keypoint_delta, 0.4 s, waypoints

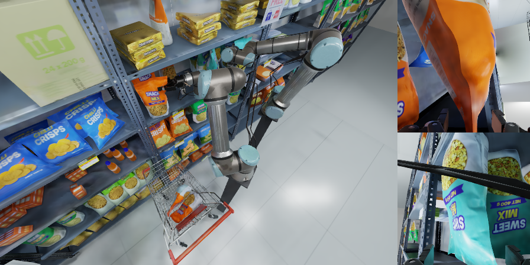R 291 595 1199, 41 31 86, -90 0 43, 87. L -250 618 797, -92 -2 -40, 39 -18 -90, 57. Camera 844, 0 81 59, 100 0 0

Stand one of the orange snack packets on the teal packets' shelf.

R517517558501499500501499501 L569504525494499511502499504
